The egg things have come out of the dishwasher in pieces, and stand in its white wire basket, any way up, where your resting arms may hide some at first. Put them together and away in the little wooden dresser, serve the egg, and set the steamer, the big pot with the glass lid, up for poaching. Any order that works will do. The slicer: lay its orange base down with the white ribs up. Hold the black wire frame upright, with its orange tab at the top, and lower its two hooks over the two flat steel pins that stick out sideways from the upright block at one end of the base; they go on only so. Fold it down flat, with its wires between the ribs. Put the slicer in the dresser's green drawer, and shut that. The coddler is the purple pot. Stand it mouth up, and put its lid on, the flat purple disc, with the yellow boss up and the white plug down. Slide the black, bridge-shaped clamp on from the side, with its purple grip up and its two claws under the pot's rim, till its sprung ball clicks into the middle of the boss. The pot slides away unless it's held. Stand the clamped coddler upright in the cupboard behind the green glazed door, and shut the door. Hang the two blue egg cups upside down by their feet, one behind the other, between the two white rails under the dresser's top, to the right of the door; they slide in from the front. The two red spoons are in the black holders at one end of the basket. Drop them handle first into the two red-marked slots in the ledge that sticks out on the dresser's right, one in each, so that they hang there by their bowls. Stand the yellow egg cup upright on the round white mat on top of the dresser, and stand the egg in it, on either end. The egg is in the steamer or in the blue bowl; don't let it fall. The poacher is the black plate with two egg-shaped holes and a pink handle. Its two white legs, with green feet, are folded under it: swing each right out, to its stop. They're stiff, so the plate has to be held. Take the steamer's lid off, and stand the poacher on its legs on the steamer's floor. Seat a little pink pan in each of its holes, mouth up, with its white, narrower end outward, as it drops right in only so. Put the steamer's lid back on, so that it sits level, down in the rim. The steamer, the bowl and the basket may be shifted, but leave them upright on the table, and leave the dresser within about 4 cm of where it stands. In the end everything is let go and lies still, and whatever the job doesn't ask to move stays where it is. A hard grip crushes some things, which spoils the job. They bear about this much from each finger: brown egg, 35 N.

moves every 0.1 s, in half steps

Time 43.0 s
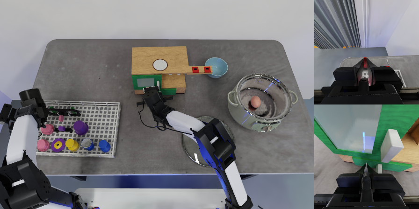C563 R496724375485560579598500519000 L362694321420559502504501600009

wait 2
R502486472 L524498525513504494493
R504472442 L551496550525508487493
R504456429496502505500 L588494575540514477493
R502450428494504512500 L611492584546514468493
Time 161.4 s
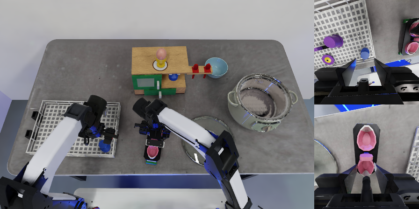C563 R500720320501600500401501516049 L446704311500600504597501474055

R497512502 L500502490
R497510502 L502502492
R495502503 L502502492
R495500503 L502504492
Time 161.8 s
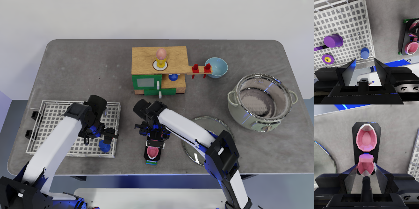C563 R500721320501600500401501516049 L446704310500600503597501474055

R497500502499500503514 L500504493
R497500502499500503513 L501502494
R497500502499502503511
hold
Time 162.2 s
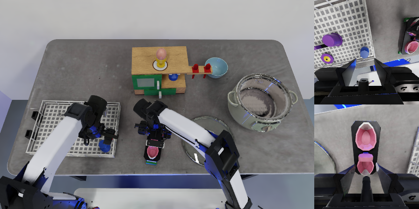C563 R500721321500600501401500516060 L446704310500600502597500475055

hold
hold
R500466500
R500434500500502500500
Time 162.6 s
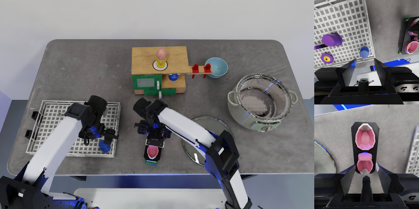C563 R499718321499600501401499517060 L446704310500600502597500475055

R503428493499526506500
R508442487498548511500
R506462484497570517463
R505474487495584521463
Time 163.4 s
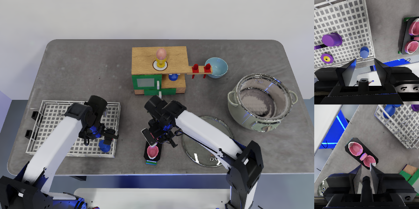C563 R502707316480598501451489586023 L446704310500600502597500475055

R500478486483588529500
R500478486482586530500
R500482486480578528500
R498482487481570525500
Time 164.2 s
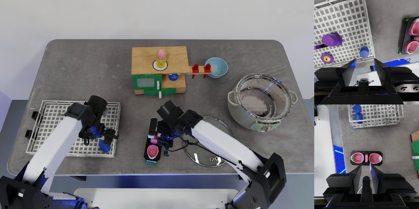C563 R504704311464593504515502599023 L446704310500600502597500475055

R496492505
R496492505
R496492505
R497494502
R497496502
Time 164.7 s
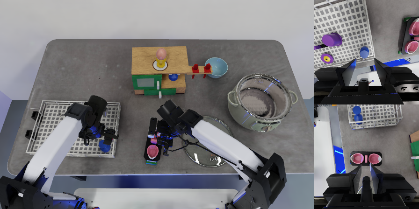C563 R503703311463593504515501599023 L446704310500600502597500475055

hold
hold
R491522501 L497526499
R481546504503502501500 L496552498
R475566503 L497564502
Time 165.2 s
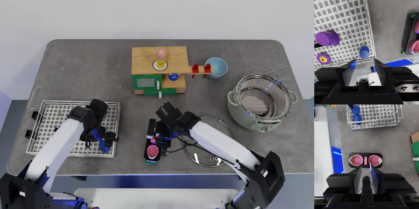C563 R501708312462592505515501599023 L446711308500600500597500475055

R476568504 L497564507
R483550507 L498546508
R490534507 L500528510
R495518503 L500512510
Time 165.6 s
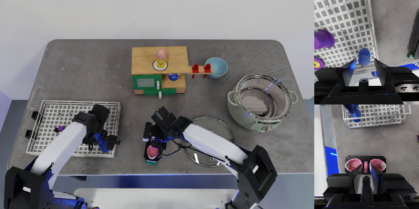C563 R498716312462592506516500599023 L446719308500600501597500475055

R500512500 L499506506
R504508499501502497477 L498500504503500501460
R504508499501502497477 L498500504501500502460
R504508499501500497490 L498500504500500500460
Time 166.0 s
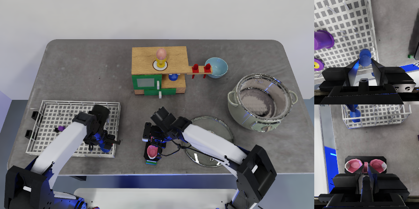C563 R498716312461592506516500599009 L446719309500600501597500475037

R504508499501500497492 L498500504502502499465
R504506499501500497492 L498500504502500499465
R503506501501500497492 L499500503503500501465
R503494501 L499488503
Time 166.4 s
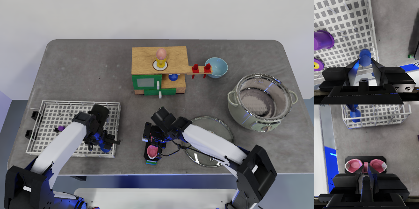C563 R498716312461592506516500599009 L446719309501600501597500475037

R503480501 L499474503
R508448512499506498492 L499436498
R507416524498508501492 L498408494
R524406566499524503492 L496420491
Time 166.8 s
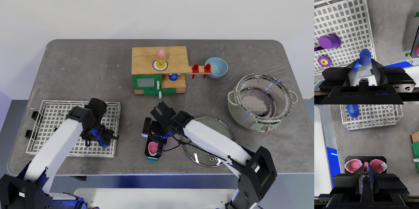C563 R499707316464593508520500598009 L446707310501600504597500475037

R544412599498538501492 L496446488
R564424611497546499492 L496476488494500502490
R574426604497548499492 L497490492
R584426593497548502492 L498498494
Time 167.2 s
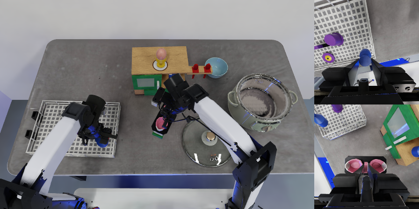C563 R511693337468593518548499588009 L446702309500600502597500475037

R591428586497546502492 L499498496
R602432573496546501492
R605434564497546499492
R613440551498548501492
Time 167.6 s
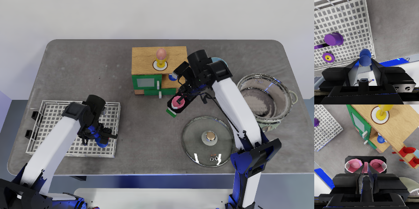C563 R531680352476593526572499569009 L445702309500600502597500475037

R617446543498548501492
R625460537497550502492
R628472534498550501492
R634488529499552503492
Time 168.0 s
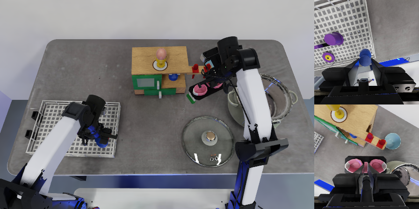C563 R555674360485594532590500543009 L445702309500600501597500475037

R636496528502552503492
R642500523502552503492
R645500519506554501492
R645502509506554501492
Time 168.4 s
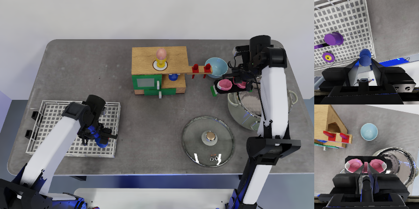C563 R583676363497594534600500509009 L445702309500600501597500475037

R646502504506554501492
R647498491507554500492
R647500484507554500492
R614498482507542500492
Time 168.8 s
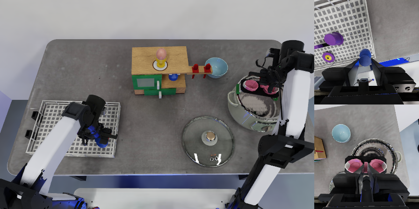C563 R611678360509594534597499475009 L445702309500600501597500475037

R583492487507530500492
R538490496507514500492
R509488503506506501492
R499488506
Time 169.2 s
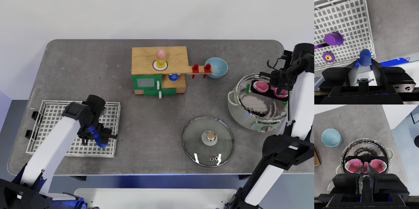C563 R619679359513593534594500466009 L445702309500600501597500475037

R499486506
R499490503
R499492503
R499494503
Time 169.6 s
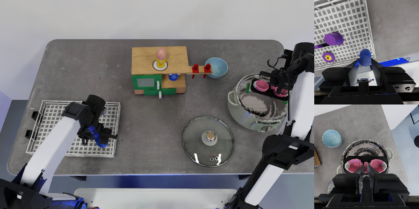C563 R618678359513593534594500465009 L445702309500600501597500475037

R499494503
R499494503
R500496500
hold
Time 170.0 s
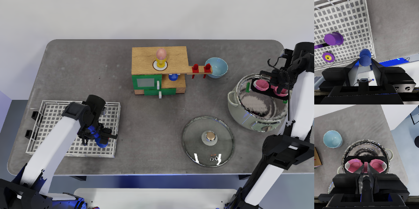C563 R618677359512593535594500465009 L445702309500600501597500475037

hold
R501518502
R502536503501498497492
R503552505
R502558506
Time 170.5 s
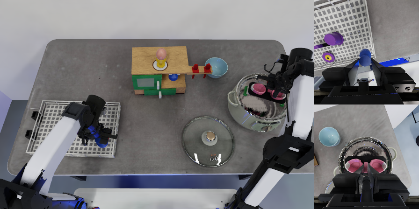C563 R618686359512593534594500466009 L445702309500600501597500475037

R503560508
R503560508
R505560507
R503560505
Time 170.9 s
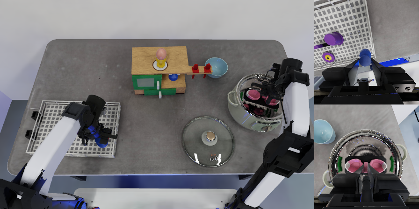C563 R618698359512593534594500466009 L445702309500600501597500475037

R503544505
R502526506
R502514506
R502514503
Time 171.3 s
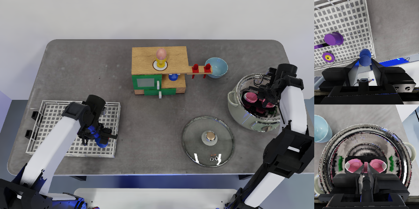C563 R618704360512593536594500466009 L445702309500600501597500475037

R501508502
R502506499
R501506497
R501506497
R501506497
R501506497
R501506497
R501504497
R501504497
R501504497
R502504496
R502504496
R502504496
R501504497
R501504497
R501504497
R502502496
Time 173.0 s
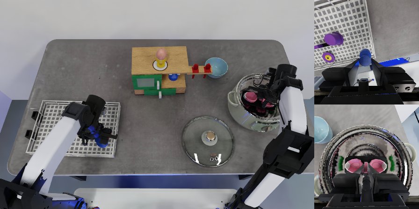C563 R618704360513592537594500466009 L445702309500600501597500475037

R502502499
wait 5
R501502497500500500514 L519494521509520496490
R501502497500500500514 L537490540516540491490
R498500501501500502511 L559484561526564489490
R495488511506498505500 L572480569531578488490
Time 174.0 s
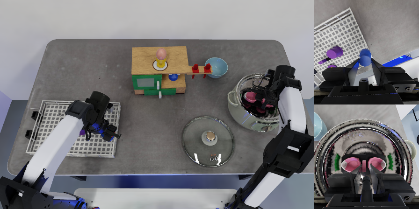C563 R619706359515593533594498465021 L453700316506599512586500450037

R491464501508498504500 L583474571535584488490
R489446488 L586470569539586490490
R488418482 L590466564542586493490
R489400484 L594460562543584495490
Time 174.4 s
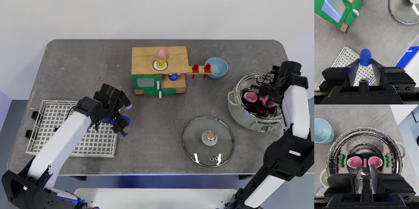C563 R618695357514592536594499465021 L468694328522594528550513415037

R469410494503488501500 L596456555547584497490
R447428505504478499500 L598454551549582498490
R401460525509456496540 L598450544550580499490
R366482539516438491540 L599446541553578500490
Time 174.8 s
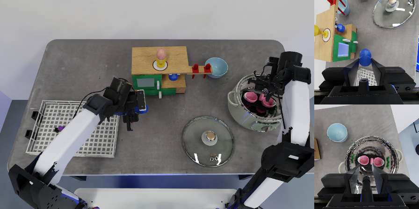C563 R606684359510591541598497483045 L485685337539583539504541409037

R349490541522428490527 L580456528544562501490
R348488537525428490507 L560468520534546501490
R350484526528428491500 L532484512517524500490
R346484516529428490500 L516494506506512498490
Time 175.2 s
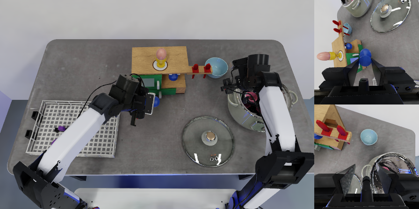C563 R577684364494585553596490528061 L494679340548577543482556419037

R345482500530430491500 L509500503
R345480490530430491500 L507502503
R346480477533430492500 L505502504
R348482469534430493500 L504502502
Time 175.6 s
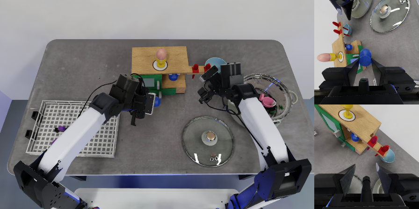C563 R549683361474576559574476563061 L495679340549577542481556419037

R352480454535432495500 L504500502
R353478446537432497500
R361476433539432497500
R365476423539434497500
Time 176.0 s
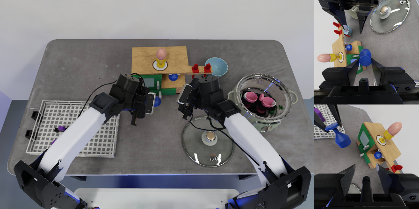C563 R522682349452566558541459581061 L495679340549576542481556420037

R385476421536442499500
R403476426533448502500
R444480458521468502500
R476484483511486505500
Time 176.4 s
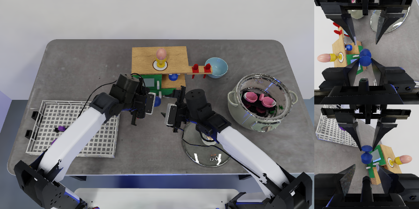C563 R507681338438558552518445582061 L495679340549576542481556420037

R493488497503496505500
R495490496
R495490496
R495490496
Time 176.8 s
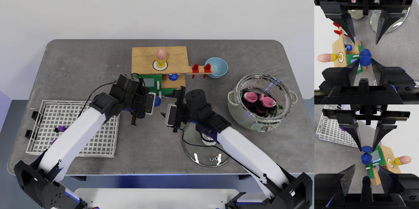C563 R507680338437557552517445582061 L495679340549576542481556420037

R496490498
R499494498
hold
hold
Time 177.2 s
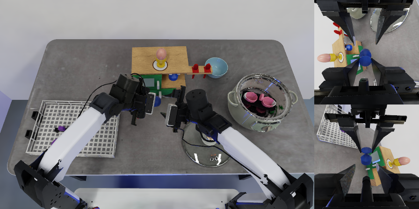C563 R507679338436556552517445581061 L495679340549576542481556420037

hold
hold
R486514515
R469526529
R459536536
